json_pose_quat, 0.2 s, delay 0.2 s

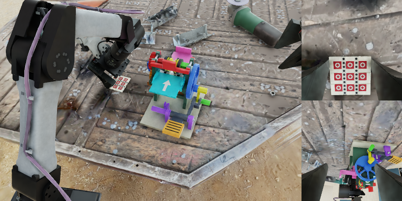R 396 -247 174, 1 26 -96, -100 6 0, 78. L 425 267 18, 16 61 -78, 97 -24 1, 69. Camera -82 1 558, 61 15 -78, 15 -99 -8
{"right": {"position": [0.396, -0.247, 0.174], "rotation": [0.095, -0.679, 0.722, 0.092], "gripper": 0.078}, "left": {"position": [0.425, 0.267, 0.018], "rotation": [0.201, -0.743, -0.581, -0.267], "gripper": 0.069}}

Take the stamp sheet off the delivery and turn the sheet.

{"right": {"gripper": 0.077}, "left": {"position": [0.427, 0.266, 0.022], "rotation": [0.198, -0.742, -0.582, -0.269], "gripper": 0.086}}
